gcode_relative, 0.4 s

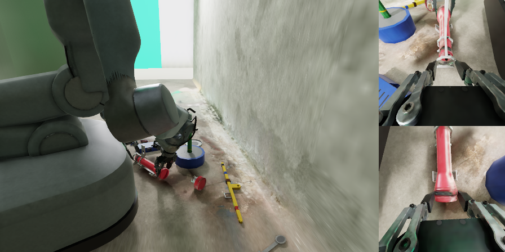R 193 -38 41, -9 37 -93, 96 27 2, 53. L 138 167 40, 20 -74 -64, -97 -26 0, 44. Camera -104 -749 558, 49 79 -36, 85 -52 0

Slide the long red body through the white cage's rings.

T1 G91 G1 X-2.9 Y10.0 Z-0.1 A0.0 B0.0 C0.0 S12.7
T2 G91 G1 X0.0 Y0.0 Z0.0 A0.0 B0.0 C0.0 S0.0
